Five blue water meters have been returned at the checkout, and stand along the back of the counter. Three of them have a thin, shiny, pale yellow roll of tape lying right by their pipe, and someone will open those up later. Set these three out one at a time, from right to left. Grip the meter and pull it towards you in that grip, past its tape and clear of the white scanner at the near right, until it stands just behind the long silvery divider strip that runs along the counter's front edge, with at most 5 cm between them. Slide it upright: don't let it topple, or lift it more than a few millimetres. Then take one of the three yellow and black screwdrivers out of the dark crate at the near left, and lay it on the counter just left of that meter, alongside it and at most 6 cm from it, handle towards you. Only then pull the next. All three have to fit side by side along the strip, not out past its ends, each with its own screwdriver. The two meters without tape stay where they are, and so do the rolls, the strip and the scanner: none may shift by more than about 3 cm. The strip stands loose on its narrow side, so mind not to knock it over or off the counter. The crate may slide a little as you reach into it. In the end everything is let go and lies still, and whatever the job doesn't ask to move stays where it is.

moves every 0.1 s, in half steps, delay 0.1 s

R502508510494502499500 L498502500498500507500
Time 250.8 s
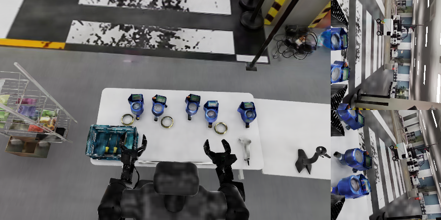C566 R581802341489523597598521507097e580766197 L464786345513506599599497488097e443765198

R503516520487502499500 L497506503495502514500
R503520547479504497500e565524548 L495510512494508526500e423498523
R507526564470506493500e581538579 L493516520492514537500e400498538
R502534567465504492500 L499520537496526544500
R507540562463506492500 L499524548499536548500
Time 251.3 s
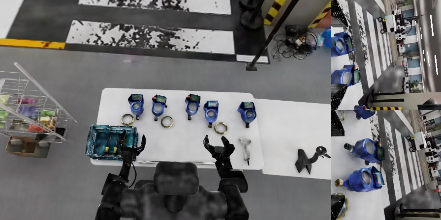C566 R583811349494543590598518497097e589772208 L464790348518515597596517479097e430765204

R513552565457510492460e517556648 L492530551503540549500
R519562570450512489460e502552680 L488530546505542546500
R519556570453508491460 L484528528503544547500
R512550565457508494466 L478522518503544547500
R511542553466508496482 L474518502503542547500
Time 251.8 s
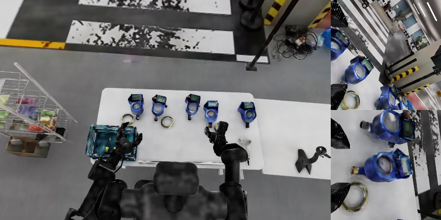C566 R587828362506577563598506483058e590783244 L463797357546526585567553447097e409762221

R504536544473506498490e495486606 L472516494503540547500
R505534530483504498500e521484561 L475514490501534539500
R507534521491502498500 L477512489500530533500
R503528512 L484508492499522523500
R500520508 L487504497500514516500
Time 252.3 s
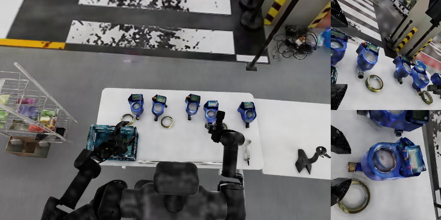C566 R589837371510587549598501478044e589782265 L458800355559544568526570433097e394751232

R501508504e533490500 L493506496500510510500
Re536488497 L493502498500506508500
R506504499 L494502499
hold
hold
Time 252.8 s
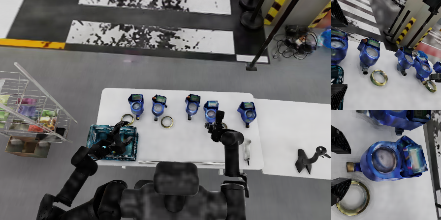C566 R589838371510587549598500478044e594780265 L457801354560548564516571432097e391747234

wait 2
R503512505
R505524511
R506542517
R506554523
R505556521e513488520
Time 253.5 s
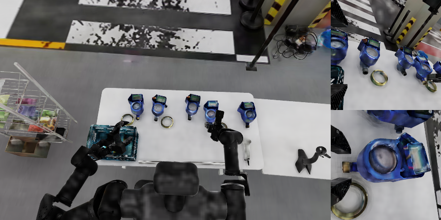C566 R590844375510586549598501478044e595779267 L457801354560548564516571432097e391747234

R505552519e511490520
R504544516
R503536512
R504524507
R501516506
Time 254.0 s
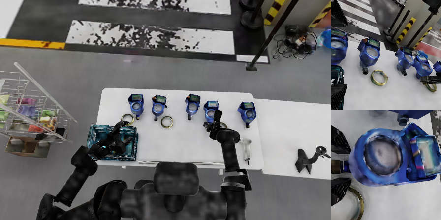C566 R591855379510587549598501479044e596777271 L457801354560548564516571432097e391747234

R501508504
hold
R500500500500498498460
R502500500500498498460
R502500500500500500466
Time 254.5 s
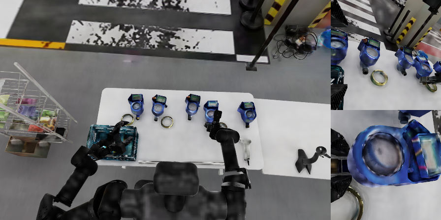C566 R591856379511587549598500479031e596777272 L457801354560548564516571432097e391747234

R502500500500500500475
R502500500500500500475
R502500500500500500475
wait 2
R498494490 L498502499501506504500
R496490482 L497504497500512510500
R491490461 L489508496499520521460
R487492446502498500490 L486508493501528529460
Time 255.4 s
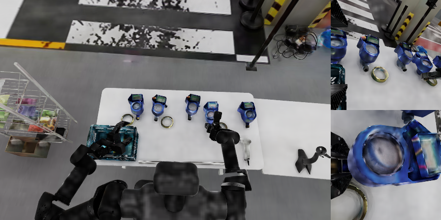C566 R591856376511587548598499479026e597778269 L457802353561552560507572430094e389744237

R485496430502494500490 L480508494500538535460
R485498421500490502490 L480512493499544539468
R488498416500488502490 L476514495500546543483
R492498416500486500490 L479520491498546544491
R494498415500486500490 L478522493498546544500
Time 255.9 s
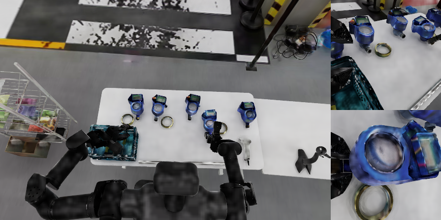C566 R589855358507587549599500486026e602779252 L453805350558573537458565437044e384732253

R496498415500486500490 L479522497500546541500
R496498415500490500490 L485514506503546538500
R496498415 L482510510503546540500
R493498417 L480510511503546540500
R493498419 L480512513503546538500
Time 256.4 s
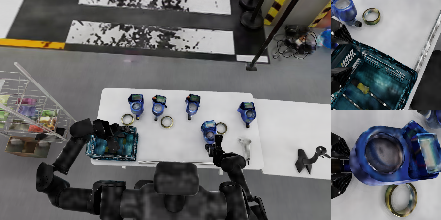C566 R588855337504587550600500494026e608774233 L446811348535592516415539465043e388740267

R494498433 L477512514503546536500
R495498446500502500490 L474512512501548537500
R495500464 L474514512499540531500
R496502476 L479516513500532525500
R497502488 L477520508498524519500
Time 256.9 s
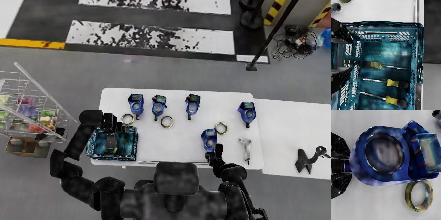C566 R587855324504587550600500493026e609769221 L439815350509599508400508503043e397745283

R496502493e492502492 L481520505499518513500
R497502497e490504494 L484520504498510507500
R497500497 L492518502
R497500497 L498510500e497490503
R497502497 Le494488499
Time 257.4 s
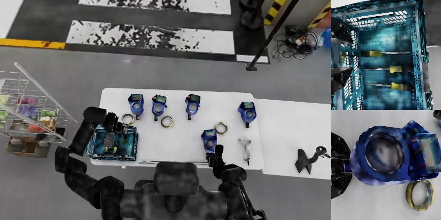C566 R587855324504587550600500493026e608770219 L435819351501600507401500513043e400746287

R497502497
hold
hold
R500500498500502500518 L502516501
R500500500500502500518 L504530501500498500500
R501486494500500500516 L510560498500494500500
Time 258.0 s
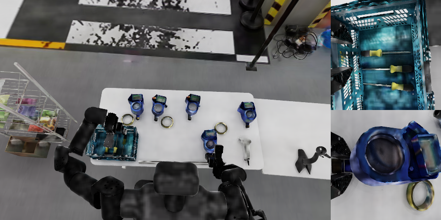C566 R587855323504587550600500492031e608769219 L435821352501600507401500513043e400745287

R502470491502500500508 L508582498500494500500
R509452486502496500500 L509604494e520530497
R511442479502494500500 L505612495e521526501
R528432481506490499500 L502602493
R537430481506484501500 L504590491
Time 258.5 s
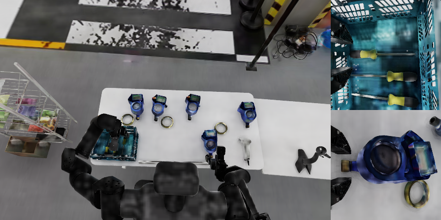C566 R587846319501586550600501496043e612764215 L436844352500600508401499511043e404752287

R560440500508488500500 L501566496
R572450518508494500500 L501550494
R579456547508504500500 L501532496
R583456571510510498500 L501522496
R580448592516510496500 L501512498
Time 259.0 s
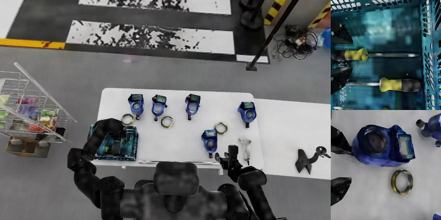C566 R601833322496583555600503502043e621754212 L436857352500600507401500511043e409756288

R571442600517510494500 L501506498
R559448591516512496500 L501502498500498498460
R550456581516510496500 L502502500500498498460
R538468557512506497500 L501502498500498500466
R528472541508504498500 L500500498500500500480
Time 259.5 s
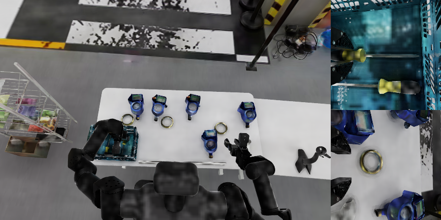C566 R615822342503576564600500495043e624757222 L436858352501600507400500510020e409757288

R521480526 L500500500500500500480
R519482518 L500500500500500500480
R513488509
R508492506
R505496505
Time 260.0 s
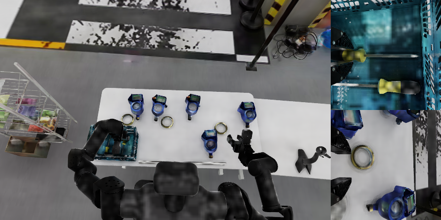C566 R618819346504575566600500494043e625757225 L436858352501600507400500510020e409757288

R505496505
R503496503
R503496503
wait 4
L498486499500492500490
L496470499500484500490
L486440501500472500490
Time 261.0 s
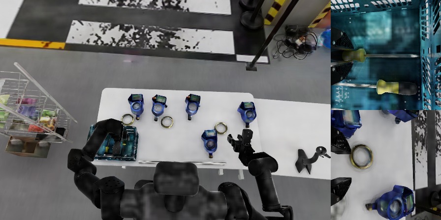C566 R619818347505575566600500493043e625757225 L436857351500600507400500506020e408757286

L482416502502460500490
L476398502502452500490
L477390497502450500490
L479394499502452500490
L483402498504456499490
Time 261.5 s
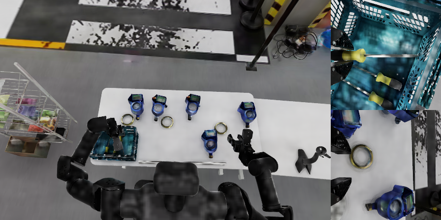C566 R619818347505575566600500493043e625757225 L431834350498600506406500467020e399753277

L487430499511464487490
L488452501519470477490
L485474497525472467490
L490482500531472460490
L491492496528474454490
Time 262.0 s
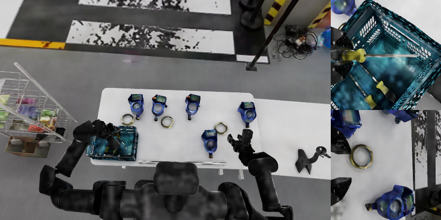C566 R619818347505575566600500493043e625757225 L429820351515596523423526442020e389743262

L497496495528476452490
L505498497521474452490
L512498497517474451490
L536484504509474453490
L550478504500474459490
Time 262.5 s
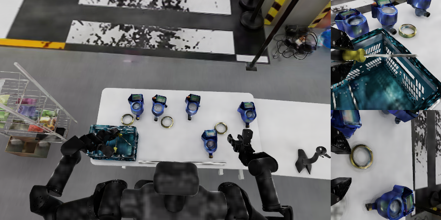C566 R619818347505575566600500493043e625757225 L432817351546575548458566437020e387741245

L584464507486472468490
L610458503473470474490
L634452501466472479490e517534519
L638458500461472485490e518540551
L638476494461472485490
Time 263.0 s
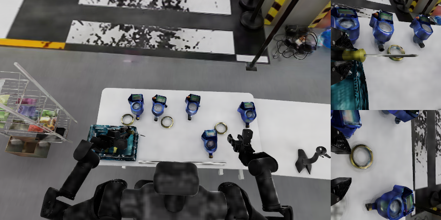C566 R619818347505575566600500493043e625757225 L454811352548574546495555417020e394753242

L639492489463470482490
L631524481463468476490
L625544480464466472490
L608572472464466470490
L597580475466464471490
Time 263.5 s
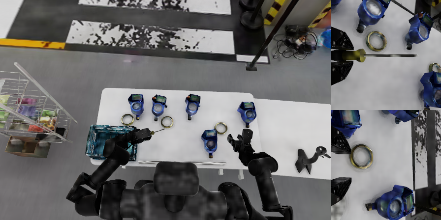C566 R619818347505575566600500493043e625757225 L485817348552578535531521407020e412772254

L591588468463462474490
L596584465461462476490
L604572463457462482490
L610562461454460486490
L617544466453460491490
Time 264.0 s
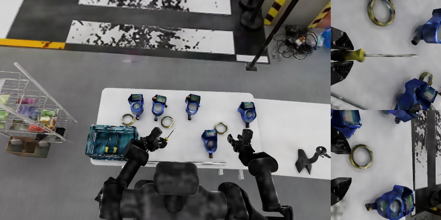C566 R619818347505575566600500493043e625757225 L510837340556578527562481424020e441785253

L621538463451462493490e612500545
L624528466453464491490e542492574
L618530470447458492490e510488584
L646532459436450489490e504482594
L671532451424442485490e512478600
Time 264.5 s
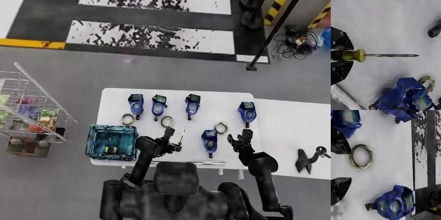C566 R619818347505575566600500493043e625757225 L534845333557581517575459448020e460786261

L665544450419442489490e518474603
L650562448416442493490e523468605
L605578456426452501490e523468595
L560588467445466509490e519470580
L517576486472484513490e511478555
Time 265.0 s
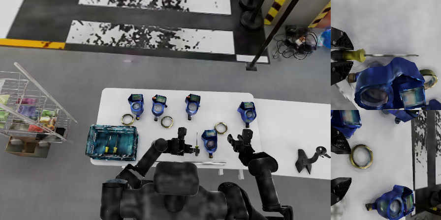C566 R619818347505575566600500493043e625757225 L564850327564577503577437487020e462783275

L501544498494498508490
L503512503
hold
hold
hold
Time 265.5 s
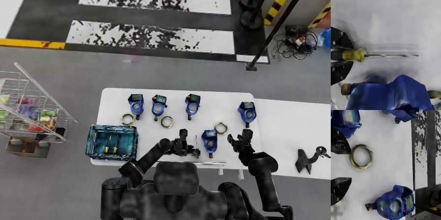C566 R619818347505575566600500493043e625757225 L565858325560580500580440495020e464780281

hold
L504496501500500500514
L508494500500500500514
L498480500500500500512
L482470502500500502506
L457458517502500501500e444498514
L441450529505500503500e429492521
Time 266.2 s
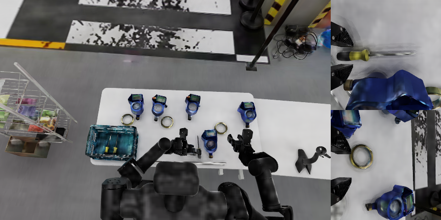C566 R619818347505575566600500493043e625757225 L563853326560580499580440496033e461780282

L417460557513502509500
L415464568513504509500
L400470582513502513500
L397468586513502513500
L399466584512502514509e447462544
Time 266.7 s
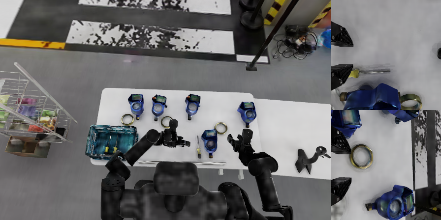C566 R619818347505575566600500493043e625757225 L542845340553585505585448489033e446776289

L397464584512502514509e449458543
L397468584513504513507
L396472582512502514500
L395474587512500516500
L395474587513502513500
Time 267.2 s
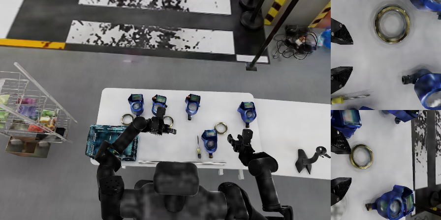C566 R619818347505575566600500493043e625757225 L517837360543589513590460482042e435766298

L395472585512502514500
L392470581512500514500
L410476571509500512500
L420484562509500512500
L451502545506502507500
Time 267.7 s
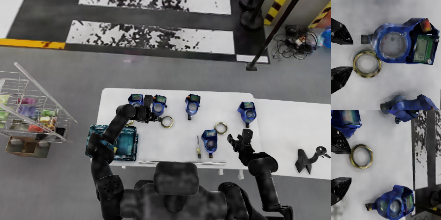C566 R619818347505575566600500493043e625757225 L493831380533592521593472477042e429755306

L467520533503500505500
L487526513
L499522506
L501512504
L498504500
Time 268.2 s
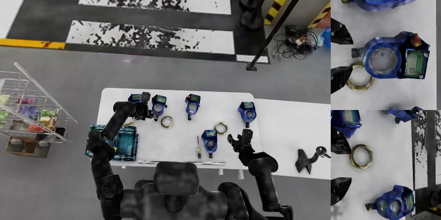C566 R619818347505575566600500493043e625757225 L488835386530592523594475476042e431752309

hold
hold
L503512503
L506526507
L510548508
L513562509
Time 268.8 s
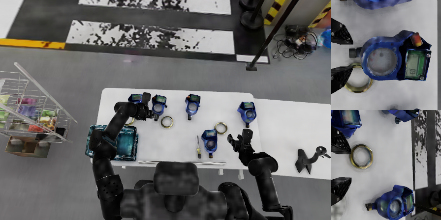C566 R619818347505575566600500493043e625757225 L489838387531592524594475476042e433752309

L512564507
L510558508
L504546509
L503538505
L499528504
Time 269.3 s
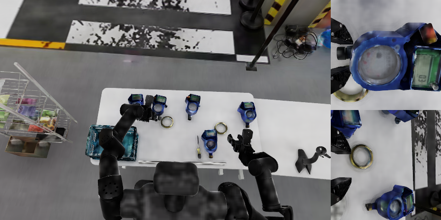C566 R619818347505575566600500493043e625757225 L492852389531592523594475476042e443753312

L500520502
L499510502
L498504500
L496500501500500500460
L498500500500500500460
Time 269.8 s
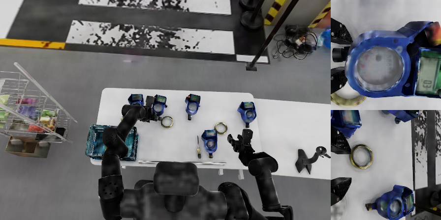C566 R619818347505575566600500493043e625757225 L493855390531592523594475476037e447753313

L496500501500500500467
L502500500500500500475
L502500500500500500475
L502500500500500500475
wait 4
L500494492
L498488484500498500490
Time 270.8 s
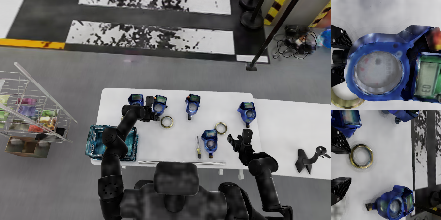C566 R619818347505575566600500493043e625757225 L492855390530593524594476477026e446754312

L497488462500490498490
L497494445500482498490
L503498436500476498490
L509498434500472498490
L514500439500470498490
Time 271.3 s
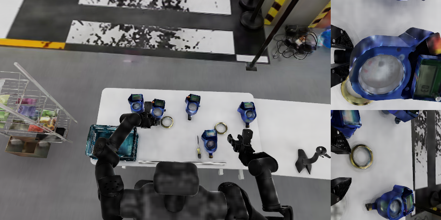C566 R619818347505575566600500493043e625757225 L491853379525593528597476492025e434763301

L518500446501470498490
L520500456501470498490
L523500459499470496490
L525498465500468498490
L527500469500468498490
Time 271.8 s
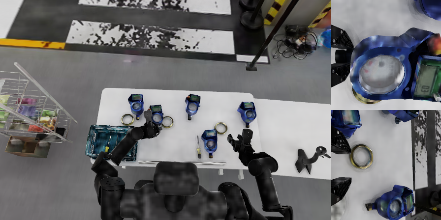C566 R619818347505575566600500493043e625757225 L495853368516592534595476519025e433774285

L532500472500470498490
L533500474500470498490
L535500473500470498490
L537502475500470498490
L541502476500470498490
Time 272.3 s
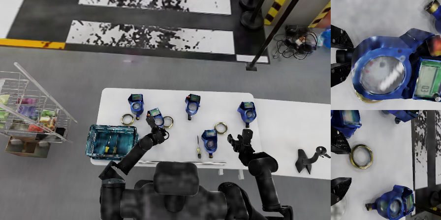C566 R619818347505575566600500493043e625757225 L501853363506592538585476546025e442781275

L543502475498470499490
L549502472498470499490
L553504471500470498490e556504493
L565504462500474498490e555500497
L572504456498480500490
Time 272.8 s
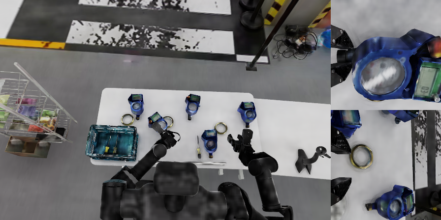C566 R619818347505575566600500493043e625757225 L511853358495592539568475569025e456784271

L578502448498490500490
L573504445
L567502443500510500490
L566502441500518500490
L563500438500524500490
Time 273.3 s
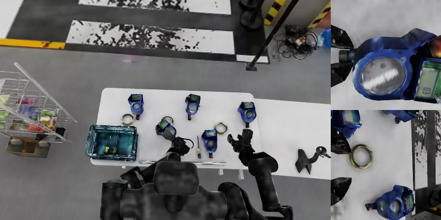C566 R619818347505575566600500493043e625757225 L528853345494592538565475572025e465784271

L561498436500530500490
L549498437500532500490e476502504
L537502440500534500490e467500510
L525500451500536500490
L520498456500536498490
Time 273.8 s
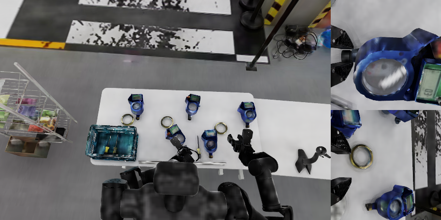C566 R619818347505575566600500493043e625757225 L539853331503592538581476554024e461784271

L514498464500534498490
L509498467500534500490
L504498474500534500490
L503498479500534500490
L503500485500528498490
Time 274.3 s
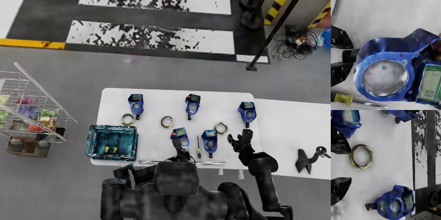C566 R619818347505575566600500493043e625757225 L540853324513593535593476529024e451783274

L503500487500524498490
L504500489500516498490
L504500489500512498490
L506500490500508498490e491492514
L506500490e495494514
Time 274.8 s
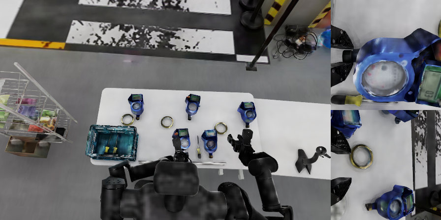C566 R619818347505575566600500493043e625757225 L539853323518593533596476515024e446781277

L506500492
L506500492
L506500492
L506500492
L506500492
L506500492
L504500493500502500519
L503500495500502500520
L498484492500502498517
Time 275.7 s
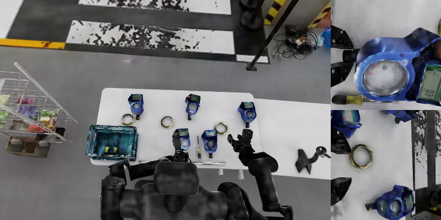C566 R619818347505575566600500493043e625757225 L539853323519593533596475514030e445781279

L486468495500500500507
L462448495500502502500
L447434494499504502500
L419432507499506502500
L406436512498508500500
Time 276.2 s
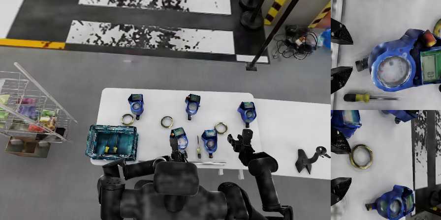C566 R619818347505575566600500493043e625757225 L532843319520593530596476511042e436778279

L385440519499508502500
L383438520499510502500
L382434522499510502500
L384432522499508502500
L384430524497508505500
